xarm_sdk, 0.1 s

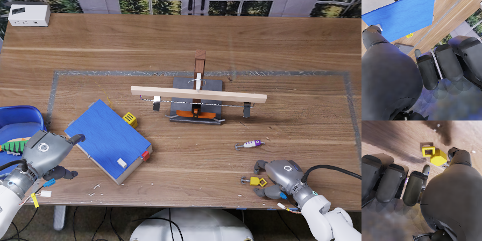R 362 -192 20, 2 23 -97, -99 12 1, 44, tips -76 -134 228, -74 -189 229, -35 -148 128, -15 -150 123, 1 -156 118. L 381 327 221, 25 -5 -97, 95 -16 26, 78, tips -68 126 221, -68 218 221, -27 155 120, -5 155 118, 13 161 109. Camera 53 51 1195, 40 -1 -92, -1 -100 0
right.set_servo_cartesian([361.8, -192.1, 20.5, 179.4, 13.5, -97.2])
right.set_gripper_position(397)
right.move_thumb(-76.1, -134.3, 227.7)
right.move_index(-74.4, -189.0, 229.3)
right.move_middle(-34.7, -147.9, 128.2)
right.move_ring(-14.9, -150.1, 122.9)
right.move_little(1.1, -156.3, 117.6)
left.set_servo_cartesian([381.0, 326.9, 220.7, 165.0, 0.2, 80.7])
left.set_gripper_position(697)
left.move_thumb(-67.5, 126.2, 221.4)
left.move_index(-68.5, 218.1, 221.2)
left.move_middle(-27.1, 154.9, 119.8)
left.move_ring(-5.2, 155.0, 117.9)
left.move_little(13.0, 161.3, 109.2)

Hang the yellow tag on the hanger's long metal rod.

right.set_servo_cartesian([363.6, -187.5, 16.6, 180.2, 13.6, -96.7])
right.set_gripper_position(414)
right.move_thumb(-76.0, -134.5, 227.7)
right.move_index(-74.2, -188.5, 229.2)
left.set_servo_cartesian([381.0, 327.2, 220.5, 165.0, 0.2, 80.7])
left.set_gripper_position(716)
left.move_thumb(-67.5, 126.5, 221.5)
left.move_index(-68.2, 217.6, 221.3)
left.move_ring(-5.2, 155.1, 117.8)
